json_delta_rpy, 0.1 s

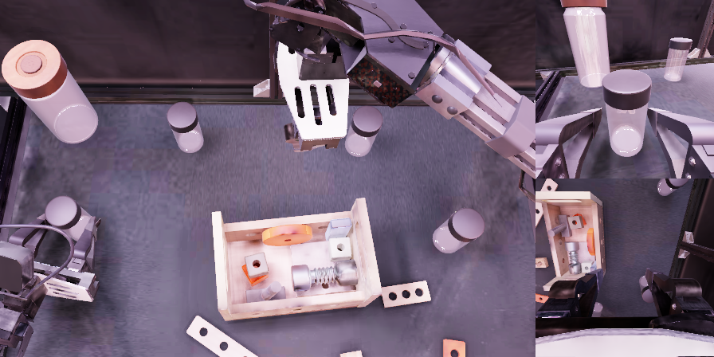R 266 -30 237, -1 3 -100, 99 10 -1, 53. L 205 294 49, 96 -21 -20, -22 -98 -1, 53. Camera -6 5 752, 36 0 -93, 0 -100 0

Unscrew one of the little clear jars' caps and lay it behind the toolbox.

{"left": {"position": {"x": -0.1, "y": -0.1, "z": 0.3}}}
